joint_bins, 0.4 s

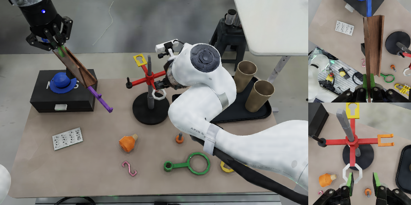R joints 13 -11 22 -119 -4 138 17, 510 -58 307, 46 19 -87, 39 -92 0, 42. L joints 9 8 -27 -57 -2 63 -59, 491 259 497, -5 -8 -100, 67 -74 3, 6. Camera -1 -8 982, 54 0 -84, -2 -100 -1

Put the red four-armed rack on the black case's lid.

128 141 136 143 117 124 141 123 153 108 148 100 97 130 201 0
